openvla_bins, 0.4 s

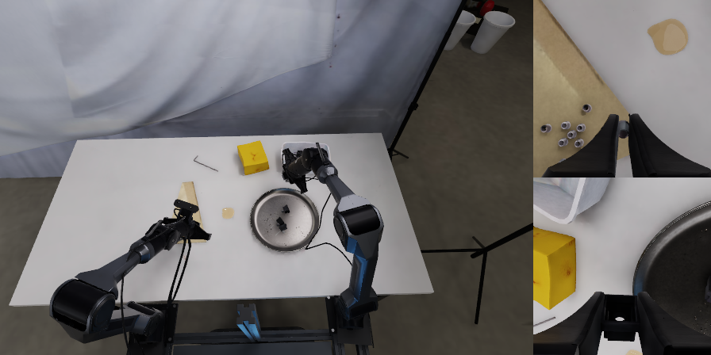R 77 -6 1063, -30 24 93, 39 91 -11, 24. L -245 165 999, 16 3 99, 93 32 -16, 7. Camera 1026, 0 -53 -85

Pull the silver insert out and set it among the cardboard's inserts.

146 103 149 142 144 136 0 106 131 136 98 111 114 0
